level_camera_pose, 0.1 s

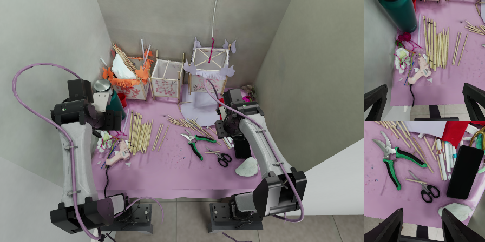R 187 727 401, -4 97 24, 98 -1 19, 45. L -268 625 387, -1 89 45, 100 1 -1, 90. Camera 932, 1 85 53, 100 -1 0
R547682350496597524598499519045 L433656347499589545600501499090

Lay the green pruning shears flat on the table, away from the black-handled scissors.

R534697354498599514597499524045
